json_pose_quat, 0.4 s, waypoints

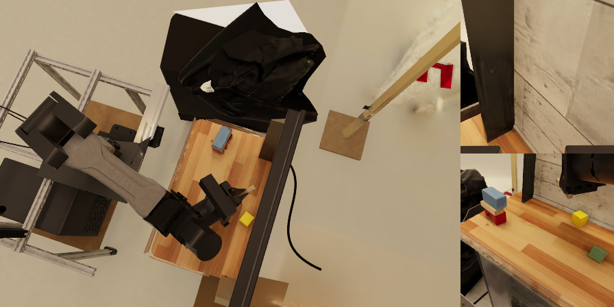R 364 14 105, 58 74 -33, 80 -60 7, 7. Camera 369 -92 962, -7 22 -97, 95 31 0
{"arm": {"position": [0.364, 0.014, 0.105], "rotation": [0.233, -0.720, -0.384, -0.528], "gripper": 0.007}}

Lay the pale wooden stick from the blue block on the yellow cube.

{"arm": {"position": [0.381, -0.020, 0.071], "rotation": [0.224, -0.760, -0.312, -0.524], "gripper": 0.000}}
